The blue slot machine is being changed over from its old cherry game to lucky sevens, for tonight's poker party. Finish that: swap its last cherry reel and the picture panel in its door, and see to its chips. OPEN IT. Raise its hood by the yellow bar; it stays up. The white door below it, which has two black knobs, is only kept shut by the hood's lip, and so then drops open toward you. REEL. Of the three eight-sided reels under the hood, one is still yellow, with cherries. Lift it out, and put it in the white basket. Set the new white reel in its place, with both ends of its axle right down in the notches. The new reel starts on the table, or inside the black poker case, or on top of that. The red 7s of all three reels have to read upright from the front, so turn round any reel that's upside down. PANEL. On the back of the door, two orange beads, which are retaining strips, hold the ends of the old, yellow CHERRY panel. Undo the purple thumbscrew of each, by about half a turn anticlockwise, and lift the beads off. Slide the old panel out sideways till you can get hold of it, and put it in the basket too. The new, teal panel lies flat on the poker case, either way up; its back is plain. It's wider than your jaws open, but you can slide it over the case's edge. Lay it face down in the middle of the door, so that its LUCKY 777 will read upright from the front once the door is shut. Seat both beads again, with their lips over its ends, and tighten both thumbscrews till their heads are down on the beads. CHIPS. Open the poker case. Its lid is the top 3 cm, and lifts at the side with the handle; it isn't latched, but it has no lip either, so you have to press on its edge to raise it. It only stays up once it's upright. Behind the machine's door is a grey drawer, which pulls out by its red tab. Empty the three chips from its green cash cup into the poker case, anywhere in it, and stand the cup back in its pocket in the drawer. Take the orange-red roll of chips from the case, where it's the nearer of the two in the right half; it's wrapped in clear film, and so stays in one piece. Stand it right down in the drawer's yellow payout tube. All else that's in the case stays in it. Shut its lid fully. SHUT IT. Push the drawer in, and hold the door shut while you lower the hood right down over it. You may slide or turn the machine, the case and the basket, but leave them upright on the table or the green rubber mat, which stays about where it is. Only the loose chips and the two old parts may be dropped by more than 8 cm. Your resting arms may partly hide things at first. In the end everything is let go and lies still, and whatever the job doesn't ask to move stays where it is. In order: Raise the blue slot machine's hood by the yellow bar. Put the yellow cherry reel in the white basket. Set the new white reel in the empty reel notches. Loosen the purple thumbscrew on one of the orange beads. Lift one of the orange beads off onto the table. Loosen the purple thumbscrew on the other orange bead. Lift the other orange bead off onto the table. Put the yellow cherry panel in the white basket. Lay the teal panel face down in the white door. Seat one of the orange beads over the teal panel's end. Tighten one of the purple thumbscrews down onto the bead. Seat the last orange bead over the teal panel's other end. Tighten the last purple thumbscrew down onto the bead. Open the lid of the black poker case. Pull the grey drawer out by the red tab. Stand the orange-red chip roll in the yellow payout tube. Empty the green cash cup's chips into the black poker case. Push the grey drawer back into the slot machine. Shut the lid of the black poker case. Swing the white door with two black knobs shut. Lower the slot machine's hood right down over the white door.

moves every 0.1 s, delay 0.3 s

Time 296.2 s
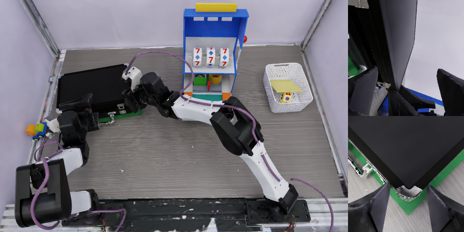C561 R451721394424543549556503583051 L420713383481537591492407537084

R496483505505499503500
R496483506505499503500
R495483505505499503500
R495483505505499503500
R495481505504499502500
R496478505504500502500
R495474506504500502500
R495471507505500503500
R495472507505499503500
R495475507506499503500
R495479506506499502500
R495483505506499502500
R496486506506499501504
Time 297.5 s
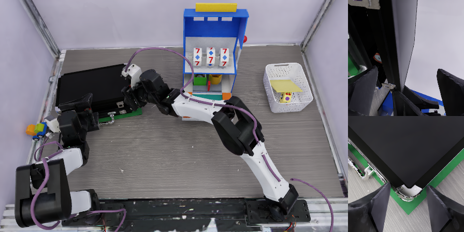C561 R451718395424543549556504583050 L420713383481537591492407537084

R496487506506499501500
R496488506505499501500
R496488505505499501500
R496489505505499501500
R496489505505499501500
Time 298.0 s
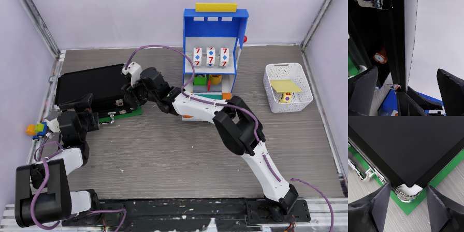C561 R451716395424542549556504583050 L420713383481537591492407537084

R496489505505499501500
R496489505505499501500
R496489505505499501500
R496489505505499501500
R496489505505499501500
R496489505505499501500
R496489505505499501500
R496489505505499501500 L498499505501500500500
R496489505505499501500 L496498511502500500500
R496489505505499501500 L496499515
R496489505505499501500 L496496517503500501500
R496489505505499501500 L496493516504500501500
R496489505505499501500 L496493516504500501500
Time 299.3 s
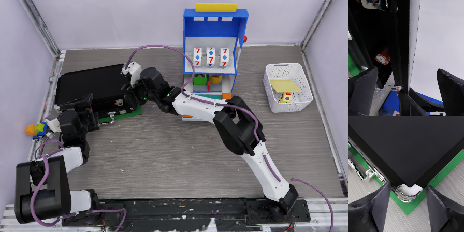C561 R451715395424543549556504583049 L419715384481539590492408538084

R496489505505499501500 L496494516504500501500
R496489505505499501500 L496495515503500501500
R496489505505499501500 L496495515503500501500
R496489505505499501500 L496495515503500501500
R496489505505499501500 L496496515503500501495
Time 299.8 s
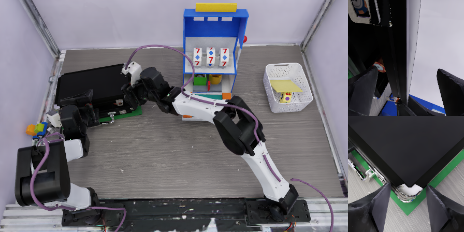C561 R451715395424543549556504583049 L418716389481539590492408538084

R496489505505499501500 L496497514503500501495
R496489505505499501500 L497496510
R496489505505499501500 L497494506503500501500
R496490505505499501500 L498493504503500501500
R496489505505499501500 L498493503
